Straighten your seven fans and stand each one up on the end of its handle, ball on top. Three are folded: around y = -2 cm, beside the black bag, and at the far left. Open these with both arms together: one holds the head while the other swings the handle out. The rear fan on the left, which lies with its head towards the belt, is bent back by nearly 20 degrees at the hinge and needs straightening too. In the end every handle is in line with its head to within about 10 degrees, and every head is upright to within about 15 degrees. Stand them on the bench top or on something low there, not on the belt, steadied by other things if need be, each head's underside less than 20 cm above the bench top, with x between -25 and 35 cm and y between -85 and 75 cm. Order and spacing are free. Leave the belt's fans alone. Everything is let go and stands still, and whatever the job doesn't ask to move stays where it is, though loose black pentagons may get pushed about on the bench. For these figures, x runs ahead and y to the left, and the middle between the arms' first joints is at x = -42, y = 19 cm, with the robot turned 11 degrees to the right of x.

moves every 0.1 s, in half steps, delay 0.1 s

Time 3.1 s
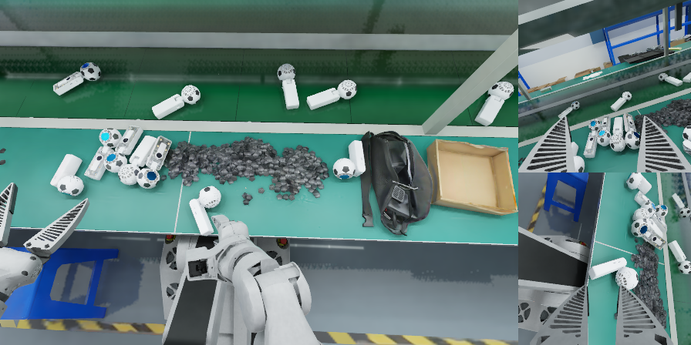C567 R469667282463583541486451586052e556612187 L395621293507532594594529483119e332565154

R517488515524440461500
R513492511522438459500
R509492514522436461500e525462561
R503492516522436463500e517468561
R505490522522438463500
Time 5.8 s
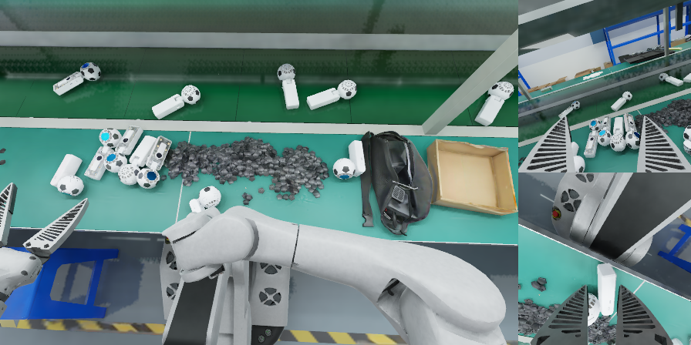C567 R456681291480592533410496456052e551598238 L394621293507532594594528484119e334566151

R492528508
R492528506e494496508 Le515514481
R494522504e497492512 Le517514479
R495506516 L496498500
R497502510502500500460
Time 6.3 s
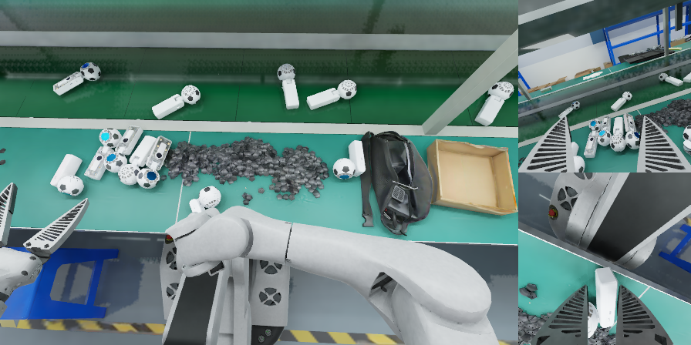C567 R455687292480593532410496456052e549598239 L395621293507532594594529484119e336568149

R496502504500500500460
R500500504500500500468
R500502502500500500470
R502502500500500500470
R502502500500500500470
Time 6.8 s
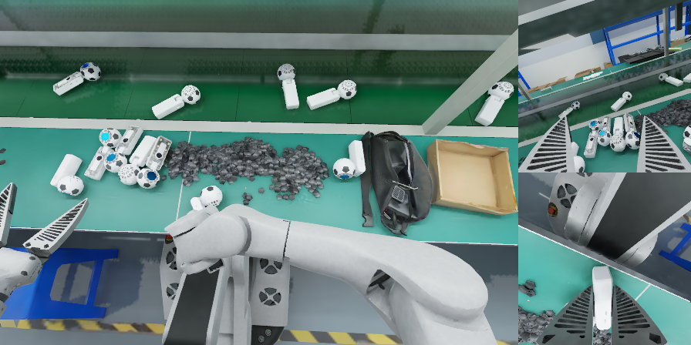C567 R454687293480592533410496456031e549598239 L395621292507532594594529484119e336568149

R502490500 L504504504501498490500
R502478500500502502490 L506506508503496480500
R512446509507514512490 L511508517506492458500
R523418521511526521490 L515512523507488440500
R529412527512540535490 L512510529509488433494e545566480
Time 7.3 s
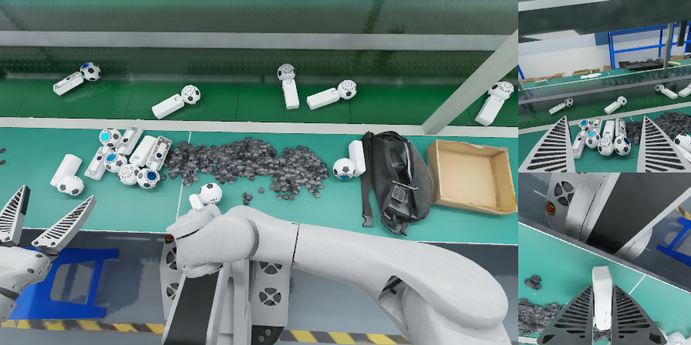C567 R455679294476590536408492461031e553596236 L398623294511529595599507487119e339573147

R530412535512550547490 L512508531509488431494e547568486
R522424533509552556490 L508508532506488430495
R514430533507548560490 L510508532506492428500
R508438534505544562490 L512512531504494428500
R504440534501540562490 L512514531502494428500
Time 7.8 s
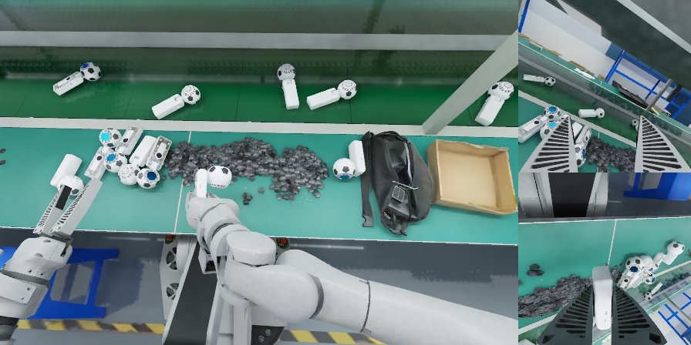C567 R457656304456569558414450495031e570591215 L405627300519516597583445493110e350589145

R498444534497536564490 L512512531502496428494
R492444538497532566490 L512514533500500426494
R490448539495528566490 L514516533498502426494
R488450541493524568490 L522518531496504428500
R482450541492518571490 L522520531496508428500
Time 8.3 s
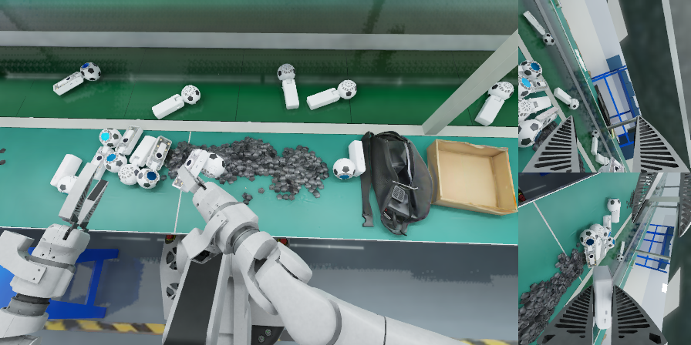C567 R453640313440539570460410516031e572591203 L410631308525502597529404494100e356601150

R476450541490512571490e473546489 L522518531496510428500
R466452538488506571490e464558494 L522518531495510432500
R457470522484500575490 L524516531493512432500
R451462529486496573490 L526516533491516432500
R450456535486492571490 L526514535493516432500
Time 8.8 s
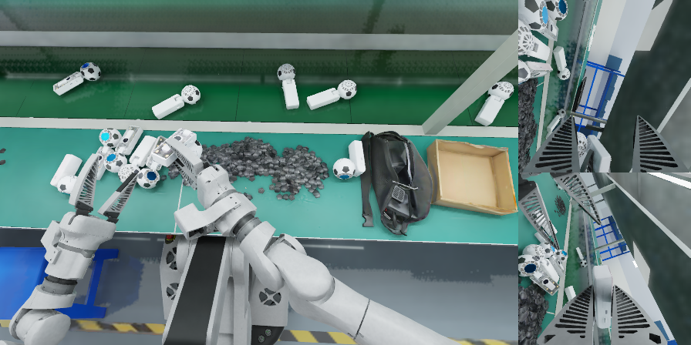C567 R445628323432504573525407528031e564603203 L416635315531489594463407501099e359611161

R440458535486488571490 L526512537493516436500
R430460536485486569490 L524510539491518440500
R439472525491486551490 L518506531494514458500
R453476516496490534490e421538526 L513502523497510474500
R476486509497496518490e454522510 L505504514497504486500
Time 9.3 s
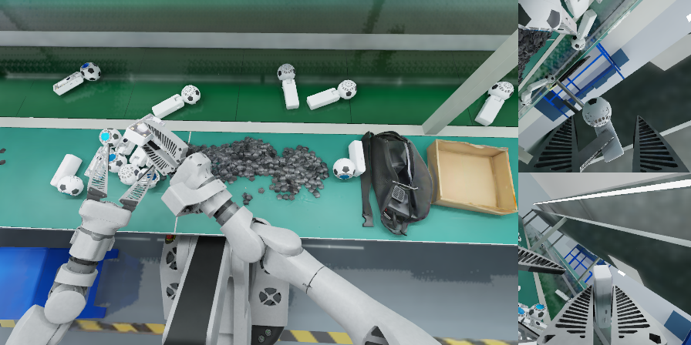C567 R432621331430475567564436542030e545617212 L421638322535479591424437515099e361618175

R490494501498498506490 L500502506
hold
hold
hold
hold
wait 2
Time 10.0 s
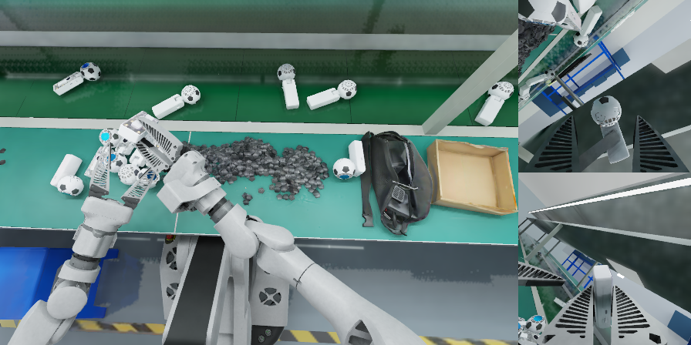C567 R430619331431472566567440544030e540619213 L422638324535478591422440516099e361619178

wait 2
L503498514496504504500
L505494526492508506500
L504486544493510510500
L509484554491510510500
L511482554496504506500
L514484547
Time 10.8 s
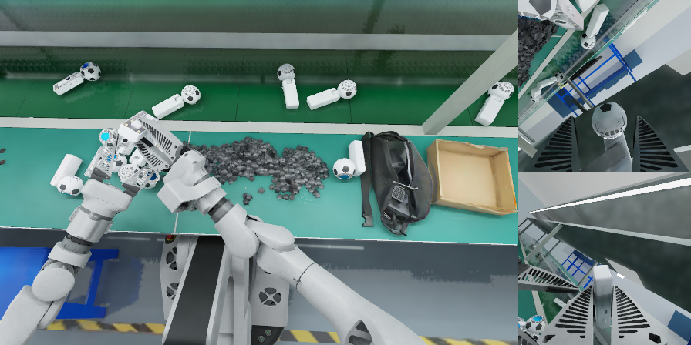C567 R430619331431472566567440544030e540619213 L425637332543487589427437526099e358618182

L514494535
L509496526e523514511
L505498514500500502460e518510501
L498496506500500500460
L498498500500500502460
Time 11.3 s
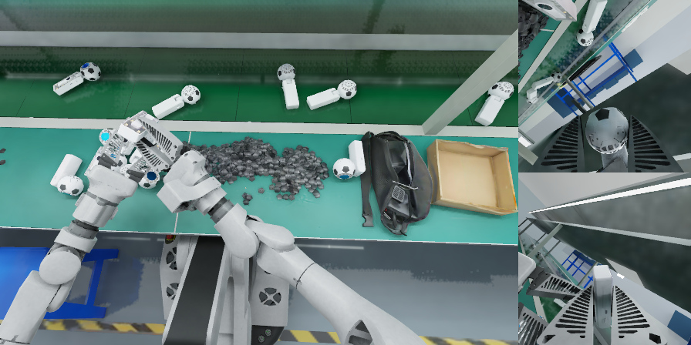C567 R430619331431472566567440544030e540619213 L427635339543487589427437526075e361621187

L498498500500500502460
L498498500500500502460
L498500500500500500460
R500498502492496502490
R502496506484492507490
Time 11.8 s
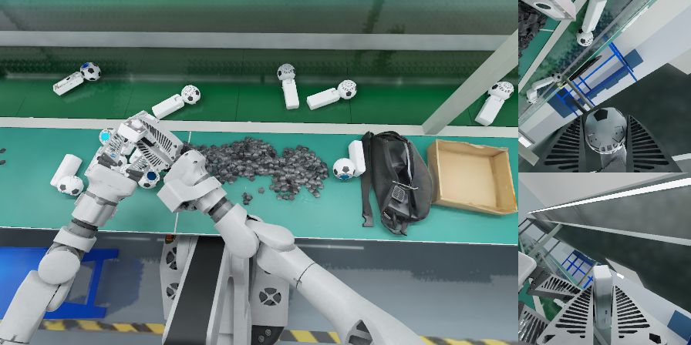C567 R430619331431472567567441545030e541619214 L427635339544487589427437527072e361621187

R508490510473484513490
R513488513461478518490
R515486517457476520490 L502496500
R515486519455476520490 Le512506495
R513490521455474520490 Le514506493
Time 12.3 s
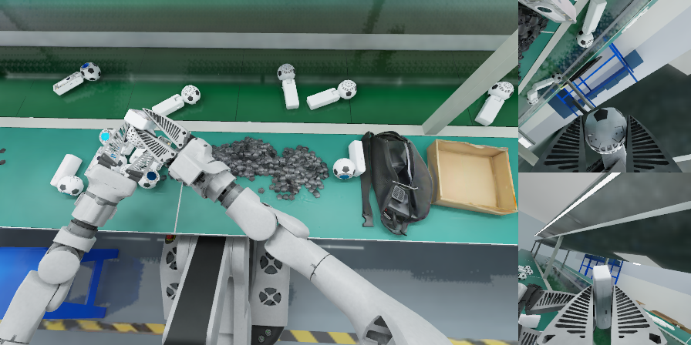C567 R433617335424482562565471571030e546615217 L427636339544488589428436527072e362621187

R511496521455474518490
R509500522453474518490
R509504524453474518490e496488530
R507508524453474518490e484494535
R505512524451474521490
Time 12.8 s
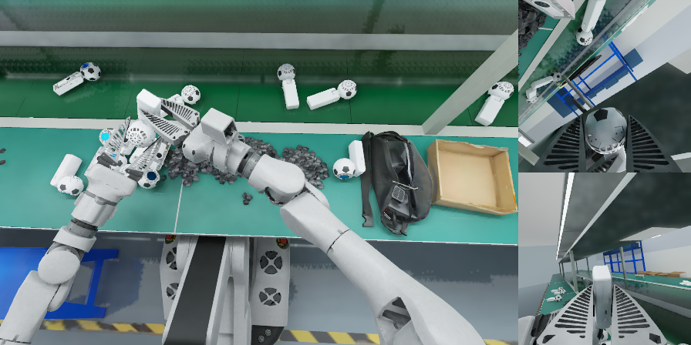C567 R436616341414489549547518586030e549609224 L428635339544487589427437526072e363621186

R501514524451474521490
R499514524451474521490
R497514522453474518490 Le512504495
R495514522455474518490 Le512506493
R495508516467480514490
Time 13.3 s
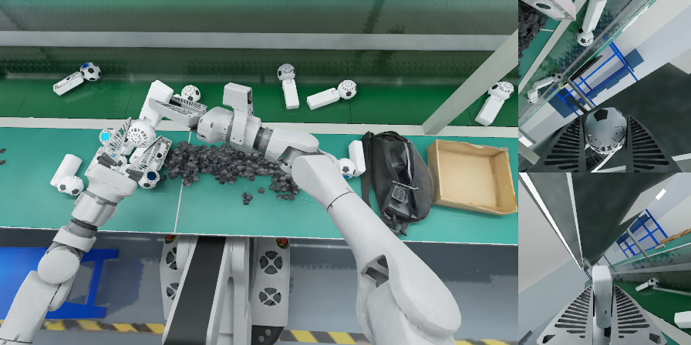C567 R438619347406490533520561576030e540606238 L428635339544488589428436527072e364622186

R493504510476488509490
R494500504488494505490
R494498500
R496500500
R498500498
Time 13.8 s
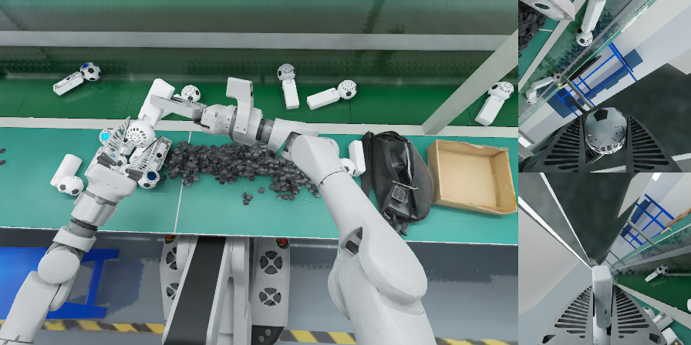C567 R437620349405488527511572569030e531603246 L427635339543487589427437526072e365622185

hold
hold
R498500498498500500526
R498500498500500500526
R500502498500500500523
R502504500
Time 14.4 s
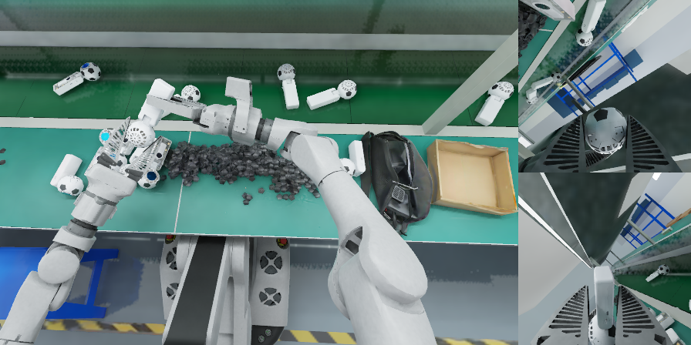C567 R437620349404488527510572568052e531603246 L427635339543487589427437526072e365622185

hold
hold
hold
R514502497
R528504495
R555508485 L486500503501496510490
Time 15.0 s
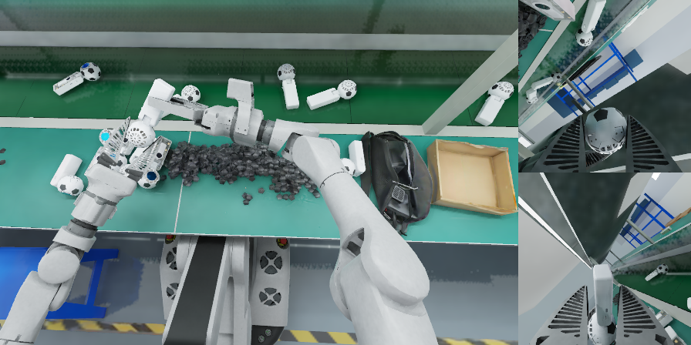C567 R439621348405489527511572568054e533603245 L427635339543487589427437526072e364622185

R575510480502502498500 L472502503501492520490
R589530479515512483500 L440500509502484540490
R593546479527520473504 L419502514501478556490
R597560481536526458509 L405498515499478562490
R599564483539530448508 L399498515497480564490
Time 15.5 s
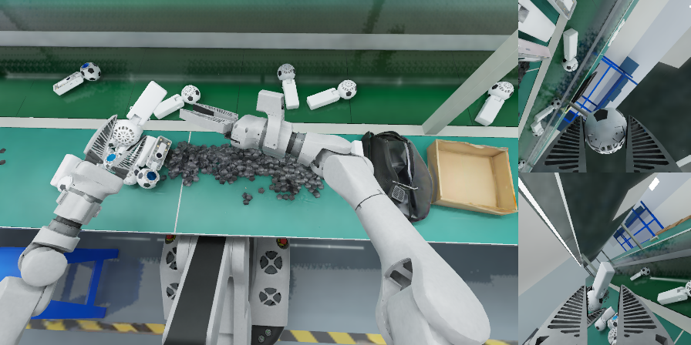C567 R458628344407498535527560575057e549603233 L415636341535500594450415518072e361619181

R599556481539528442509e591472393 L395496515493482566490
R599554479537526438507e577460400 L397496515491486567490
R595556473531520434509 L395492517487490567490
R593550475527516433506 L393494517485492567490e453468526
R597538483525512431508 L393488519483496567490e448460537
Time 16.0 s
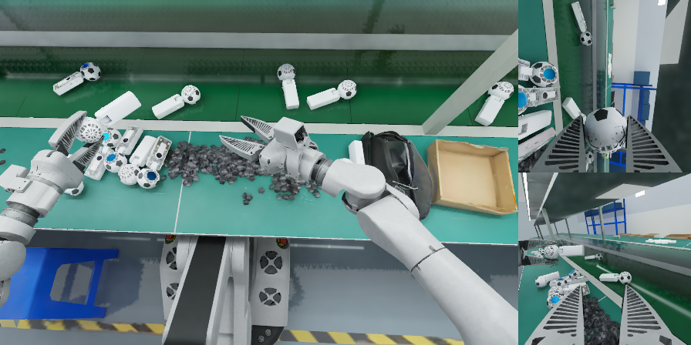C567 R482642341425530560564506577071e569593211 L387638345515525596506403524072e349611181

R597542481519510431506 L395492519481498565490
R599542481510504429508e527446471 L395490521477504565490
R599542481504500428506e517460483 L393494521473508565490
R605556473496498426508 L387494524469512566490
R607546477490494426506 L383498524467514562490
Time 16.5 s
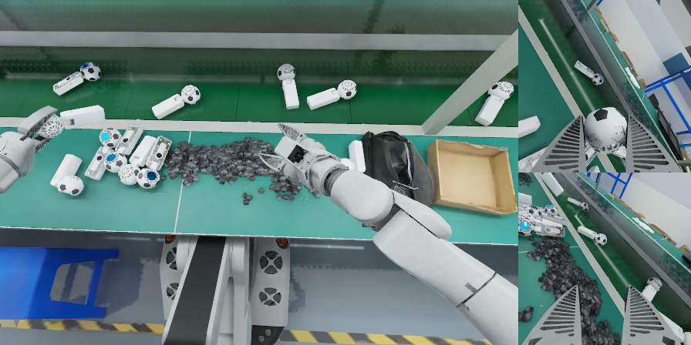C567 R507653336458561567553456573082e577580204 L359640349495549587558430542072e335595194

R611532486482486431506 L381498526465516558490
R611530486477482433500 L379500524463520554490
R614528488469474442500 L377504526460524550490
R616524490461470448500e473528563 L373504526458524546490
R618514496456464460500e470522576 L375496532464524540490
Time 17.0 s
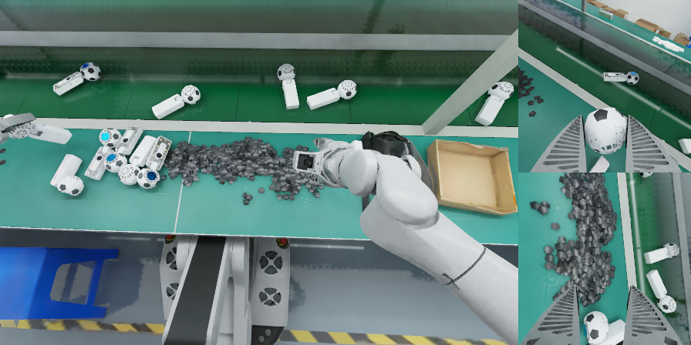C567 R538665330494589546508454589088e575580213 L331649351481572566588483544072e327570214

R611524486448460471500 L380490540468526534490
R582506500463468484500 L420488536477520519490
R547492512478478495500 L462486532488512507490
R520494509490490499500 L487490521496506500490e509504526
R504496508e499490512 L500492508
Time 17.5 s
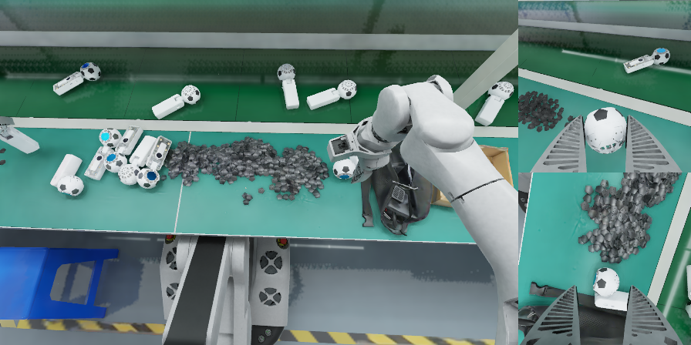C567 R560669327503599515478486597088e568583229 L308652356474582552595512528072e330563232

Re504490502 L508500502
R500492508
R500494504
hold
hold
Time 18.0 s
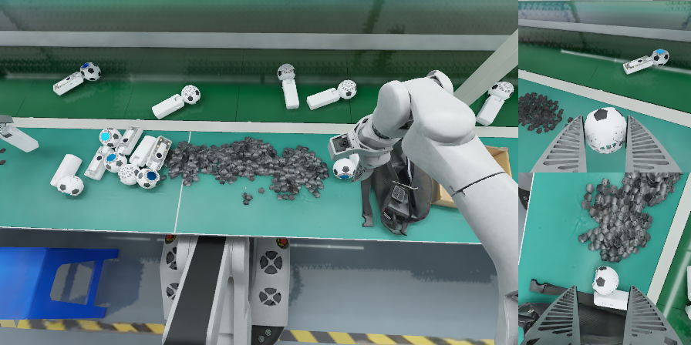C567 R560669327504599514477487596088e568582230 L309652357475582552595512528072e331564233

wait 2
R500512504
R500526506500502502500
R500540506498502504500 L500510500
R498552504498502504500 L502520502
R496550504e493502510 L500526502
R496546500e495498510 L498530500
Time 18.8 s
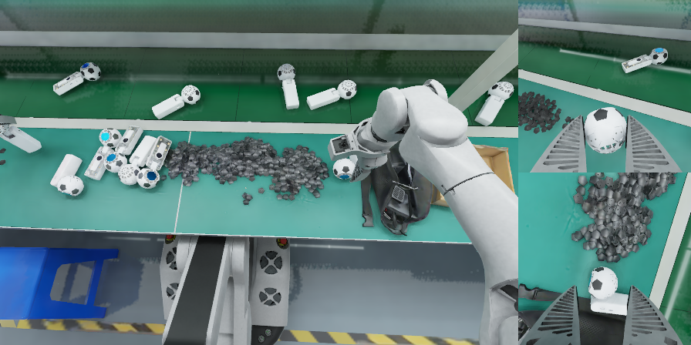C567 R560677329502599514480487597088e566584232 L310654357476582552596511527072e331565233

R499524516 L496524500
R497530510 L496516500
R496530504 L496506502
R498526500 L496504500
R498516498500498500460 L494502500502498500530
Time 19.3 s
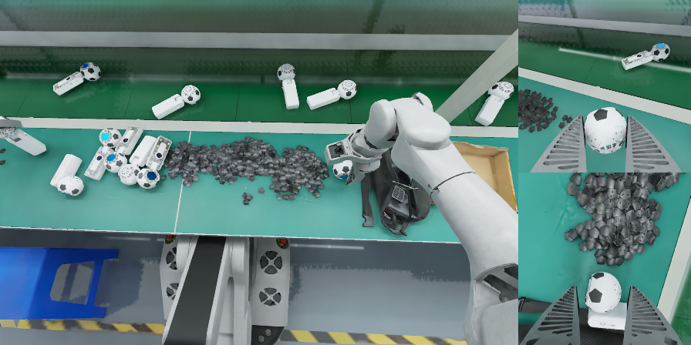C567 R560685331501599514480486597088e564585234 L310658357476582552596511527072e331566233

R498508496498498500460 L494500502502498500530
R498504496498498500460 L496498502502500502526
R498504496500498500460 L498498502500500502505
R498504496500498500460
R500504496498498500460
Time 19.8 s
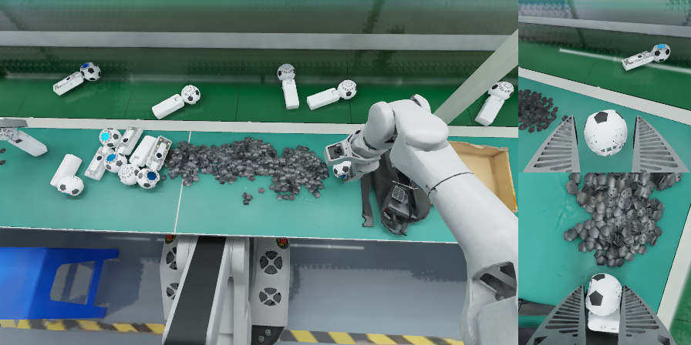C567 R560686331501599515480486597063e564585234 L310658357475582552595511528099e331567233

R500504498 L498502498
R498494498 L501492490
R498484498 L505480486
R488456507508500500490e525472483 L513458473
R481432517516500501490e537462470 L518444461
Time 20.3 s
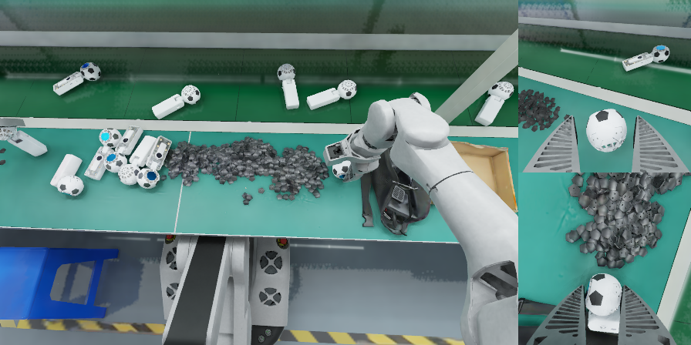C567 R559684330501599514479486597063e565584233 L311655355475582552595511528099e330565231

R463410526528498509490 L532444454500510504500
R447406525537498512490 L546452454502520508500e481480439
R438414501539496520490 L572468458505536518495e482480429
R429420484540494530490 L602506451503552526495
R432426467534492538490 L622518454507560528493
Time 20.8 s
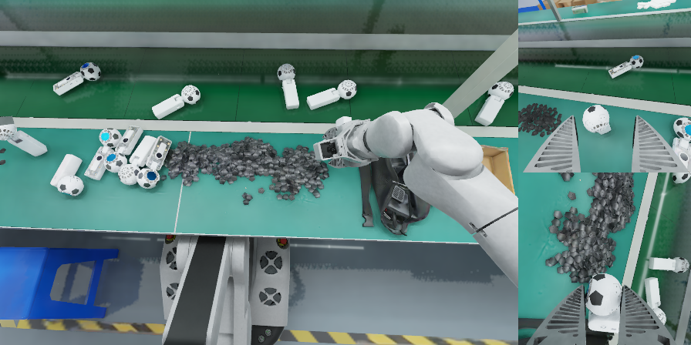C567 R543662336486589543480455587063e575576218 L323638348479576561598517512096e326560217

R428430462528490543490 L632524453508566530500e490536426
R404454431521484557490e501526394 L647536446508568530493e492556424
R377450408520476573490e497528394 L645532447511564525495e494542428
R362432395516470587490e485562405 L640528453513560521494
R356416381511466600490e468600422 L636522459515558521500
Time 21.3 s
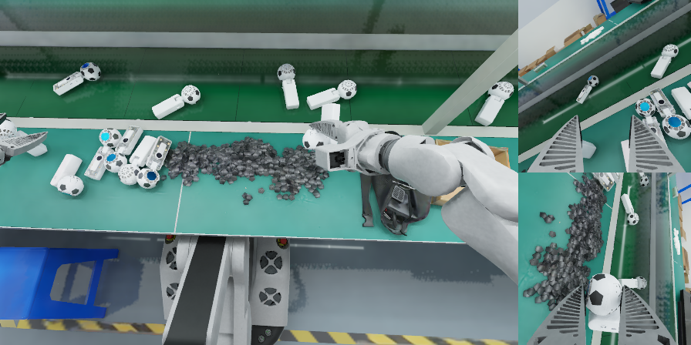C567 R529646335461572556489435576063e578577203 L353636342498563578582545465083e324563200

R365416371499464604490e451626450 L636516461517558521494
R396434375491466593490e439628485 L634512463521558521495
R421448408487472567490 L633508467523556519493e501510486
R430454425487472551490 L633508467523554517500e502512500
R455466446490480533490 L625494476529552515494
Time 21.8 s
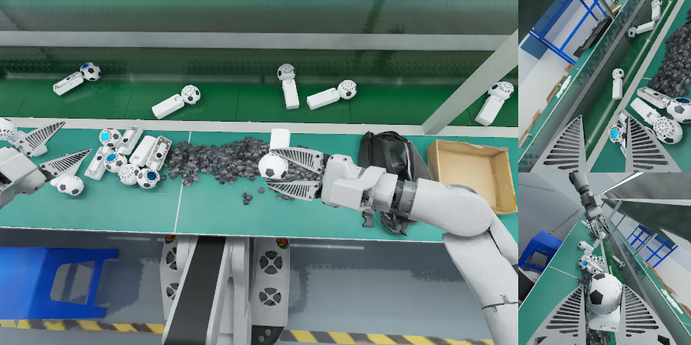C567 R501630308410528535514443581063e569598197 L386638334528549582545569443071e324563195

R474478465495488520490 L623494478531552516500
R487490481499494510490 L625494478533550514494
R496498494e512484505 L627488482535550514500e509504568
Re518476507 L628482488537550512494e511534560
R508490506 L624454506544546508500
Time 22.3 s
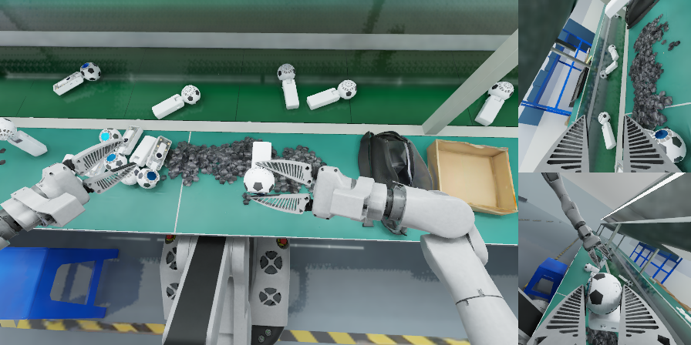C567 R495628301405517526514449585063e566602199 L419643325559535573509587451059e325565206

R504492504 L625442512548546504500
L625444512546544500500e534610534
L622458506542540498500e546606546
Re510484505 L626470496540540496500
Re512484505 L626468494540540492500
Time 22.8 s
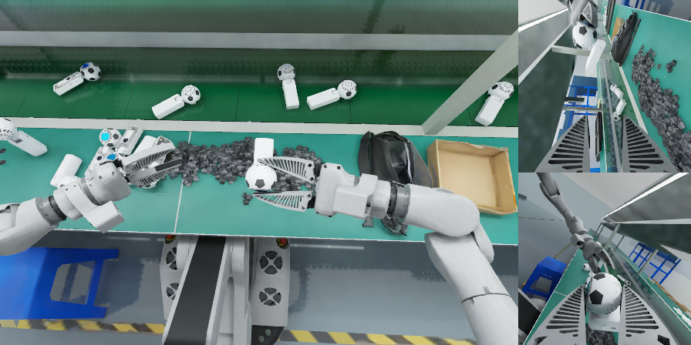C567 R495627301405517526514449585063e567600199 L450639321584515552490599486056e333587217

R504492508 L624468496538538490500
L622470496536534490500
L620470496535532488500
L590474499525524489500
L562476505516514491500
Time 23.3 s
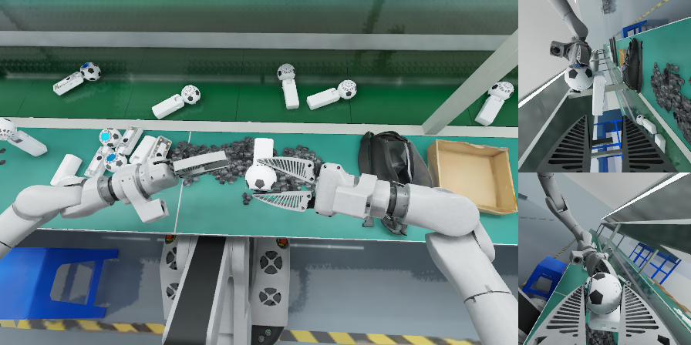C567 R496626301405517526514448584063e568598200 L480636317597497525498598520056e351600236

L530486504508506496500
L512490503
L502496502
hold
hold
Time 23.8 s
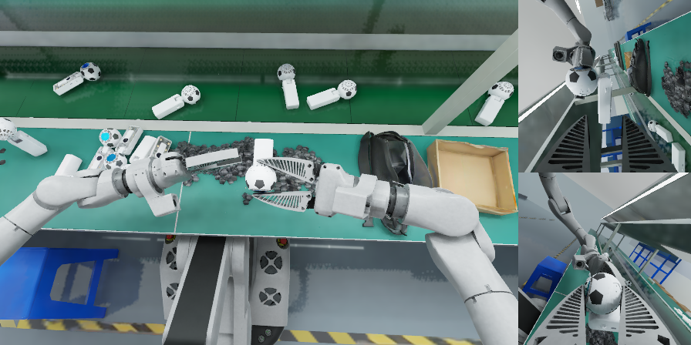C567 R496626301405517526514448584063e568598200 L485634318598493521502597525056e357601243

L516498505
L530496508500504500500
L549492512
L559488515502504498500
L557490511
L551488511
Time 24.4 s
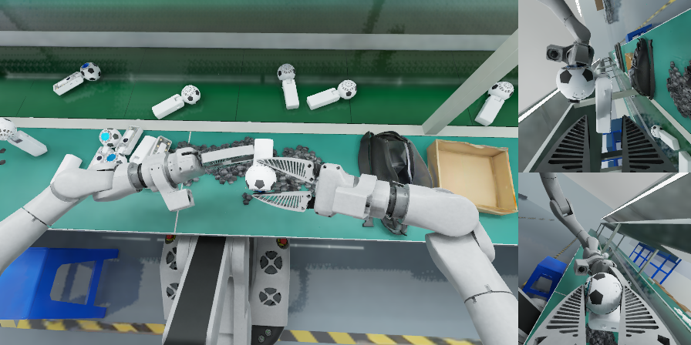C567 R496626301405517526514448584063e568598200 L495633320598493518503597525056e363602247

L536492508
L526496507
L514498505500500500460
L506500504500500500460
L500500502500500500466
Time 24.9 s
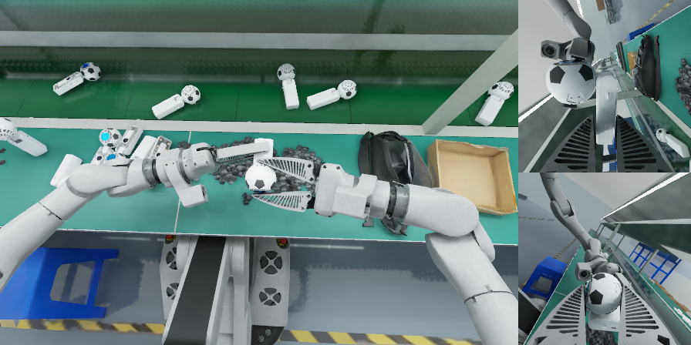C567 R496626301405517526514448584063e568598200 L502632321598492518503597525034e369602250

L500500500500500502470
L500500500502500502470
L500500500502500500470
L500506502492500500490
L500512504482500501490
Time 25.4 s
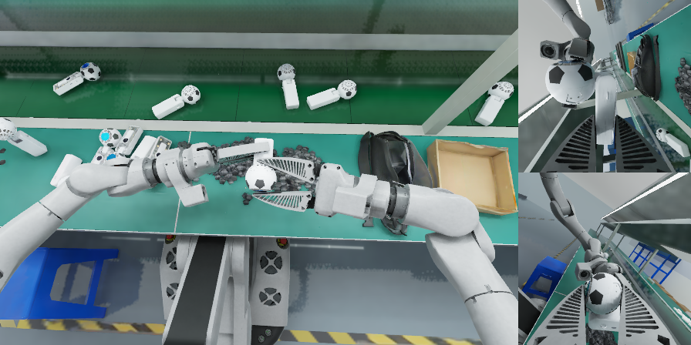C567 R496626301405517527514448584063e568598200 L503632321598493518503597525032e369602250

L500524504466500504490
L500532502452502504490
L500538498446502505490
L500538496444502505490
L499538490442502505490
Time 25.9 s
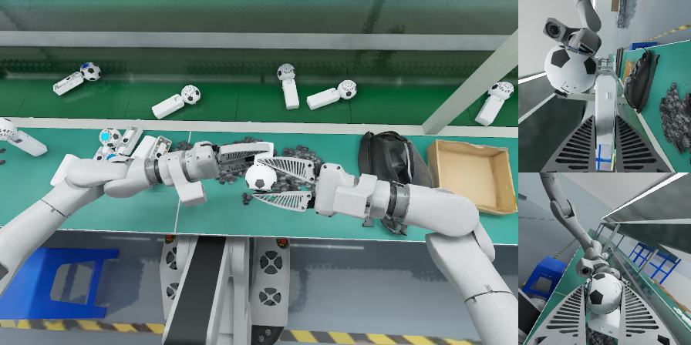C567 R496626302405517527515448584063e568598200 L503640322598503518500599487032e371602251

L499538486442502505490
L499536482444502505490
L499534480444500505490
L499532476444500505490
L499532472442500505490
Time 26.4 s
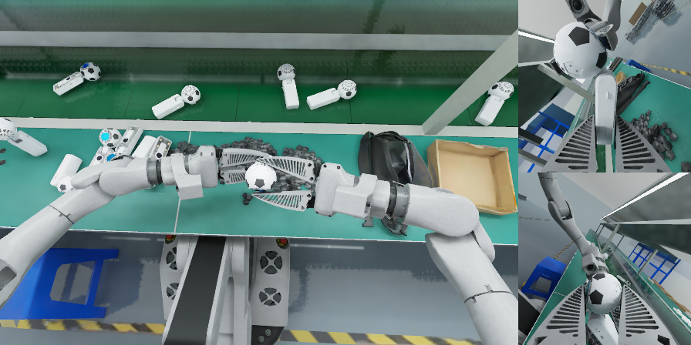C567 R496626302405516527515448584063e568598200 L502649318598515512495579438032e373604250

L498528470442502505490
L498524466442502505490
L498520466446500505490
L498516466446500505490
L499510474460500504490
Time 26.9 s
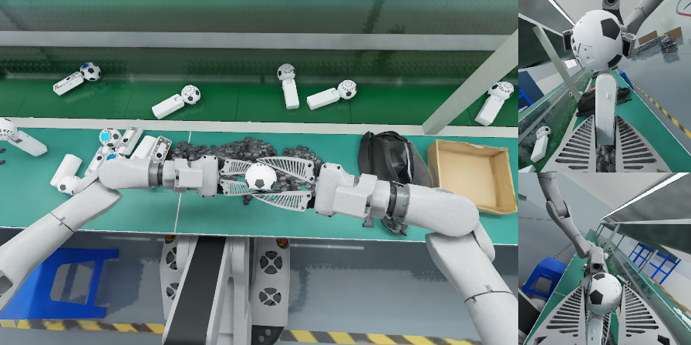C567 R496626302405516527515448584063e568598200 L502655310597523501492537407032e371606248

L499506482476500503490
L499502490488500501490
hold
hold
hold
